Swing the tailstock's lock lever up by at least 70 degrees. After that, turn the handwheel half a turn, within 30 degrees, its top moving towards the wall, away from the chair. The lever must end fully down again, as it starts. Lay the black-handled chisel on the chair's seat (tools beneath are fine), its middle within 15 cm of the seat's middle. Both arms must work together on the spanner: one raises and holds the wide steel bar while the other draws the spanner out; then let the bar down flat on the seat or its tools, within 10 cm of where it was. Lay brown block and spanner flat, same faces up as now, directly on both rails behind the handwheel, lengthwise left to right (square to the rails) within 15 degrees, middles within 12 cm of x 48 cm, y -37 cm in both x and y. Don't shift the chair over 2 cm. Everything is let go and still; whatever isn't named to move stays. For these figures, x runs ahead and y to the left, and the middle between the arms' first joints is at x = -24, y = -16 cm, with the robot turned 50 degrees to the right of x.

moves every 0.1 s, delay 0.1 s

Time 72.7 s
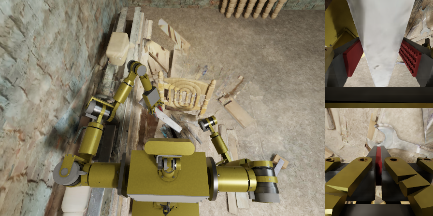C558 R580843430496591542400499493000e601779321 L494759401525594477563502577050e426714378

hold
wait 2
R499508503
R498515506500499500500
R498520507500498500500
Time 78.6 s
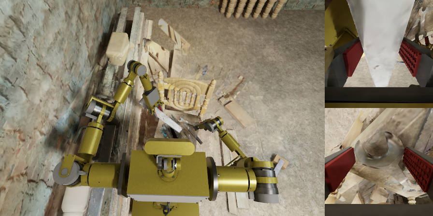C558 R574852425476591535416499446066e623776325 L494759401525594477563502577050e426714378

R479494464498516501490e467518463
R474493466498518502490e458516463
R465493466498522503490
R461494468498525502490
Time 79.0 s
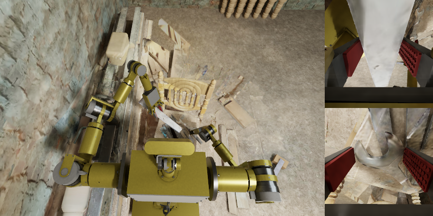C558 R563849410487591538403496475066e607782310 L494759401525594477563502577050e426714378

R459495471498524502490
R461496473498523502490e463498487
R473502482499516502490e487499498
R486508491500507500490
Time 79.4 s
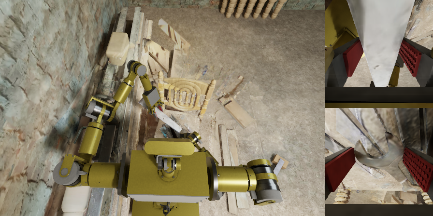C558 R547848399496592539401493507066e592783303 L494759401525594477563502577050e426714378

R495512496500503500490
R498514498e515501509
R500512499e520501514
R502510502
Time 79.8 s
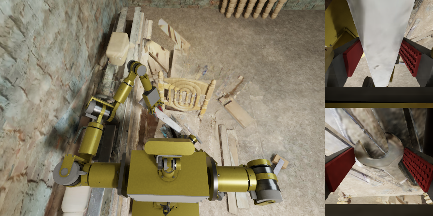C558 R547853397497592538401493511066e593783304 L494759401525594477563502577050e426714378

R501506501
Re504500505
Re503500505
hold
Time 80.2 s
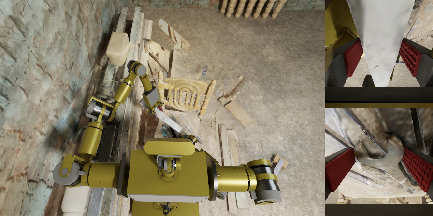C558 R547854398497592539401493510066e597783306 L494759401525594477563502577050e426714378

hold
hold
R500499500500500500514
R500500500500500500508
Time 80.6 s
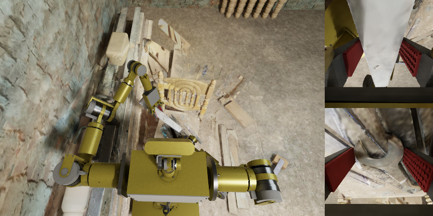C558 R547854398497592539401493510067e597783306 L494759401525594477563502577050e426714378

R500500500500500500506
hold
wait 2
R500490500
R500481500
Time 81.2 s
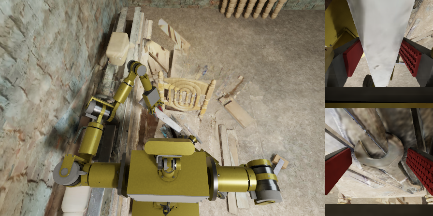C558 R547853398498592539401493511074e597783308 L494759401525594477563502577050e426714378

R498461501499497499500
R496445502498494499500e498493528
R492436506496486498500e499487544
R492434508495478496500
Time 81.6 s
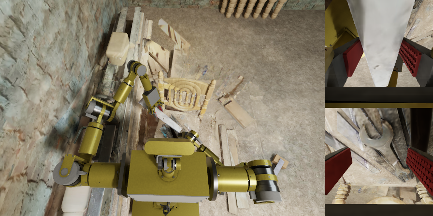C558 R546833398496594534400497498074e595779318 L494759401525594477563502577050e426714378

R490432510494476497500
R489432509493475496500
R489431509494475496500
R489432508495476497500e493452558
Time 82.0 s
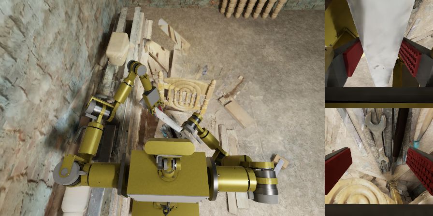C558 R543805400492597521408500461074e591766340 L494759401525594477563502577050e426714378

R489432506497479498500e496449552
R493432506498481498500
R490432502499484500500
R489432500501486501500
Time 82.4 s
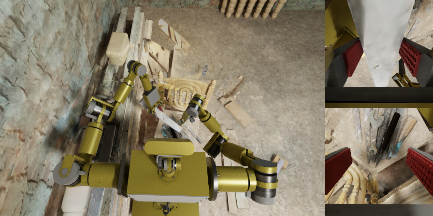C558 R539777401489599513423500436074e587746359 L494759401525594477563502577050e426714378

R488433497503489503500e493454524
R489434494504492504500e496454521
R484442493504493503500
R477450492504494503500
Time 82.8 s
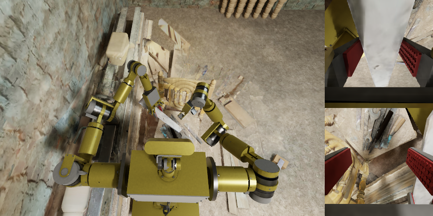C558 R533750399483597515432499427074e583728367 L494759401525594477563502577050e426714378

R464468490503496502500e501461512
R454483488502497501500e502463510
R454496489
R454503490
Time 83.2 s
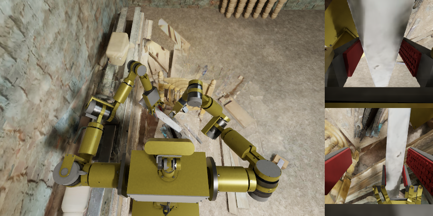C558 R515741395479596517435500424074e581713371 L494759401525594477563502577050e426714378

R467504492e499474503
R482502496e502481503
R492501499
hold
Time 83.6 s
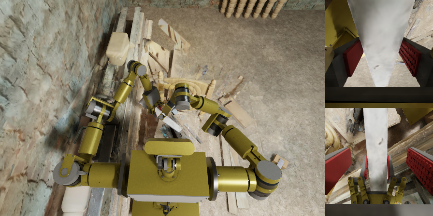C558 R505743392480596517436500423074e580705372 L494759401525594477563502577050e426714378

hold
hold
R499508502
R497515505
R496522507e510505503
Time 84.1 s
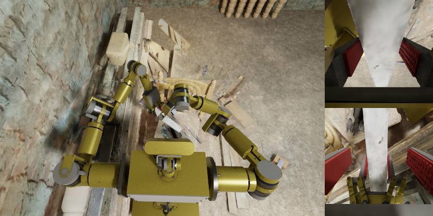C558 R504744393479596517436500423074e580705372 L494759401525594477563502577050e426714378

R495527508e511506503
R498525508500499500500
R497522505
R497517503
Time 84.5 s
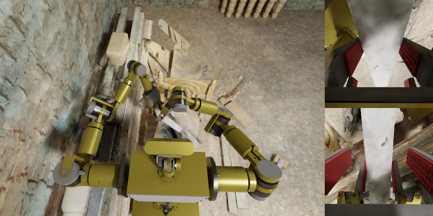C558 R502755396479596517437500423074e583709373 L494759401525594477563502577050e426714378

R498514501
R499508501500500500460
R500502500500500499460
R500500500500500500466
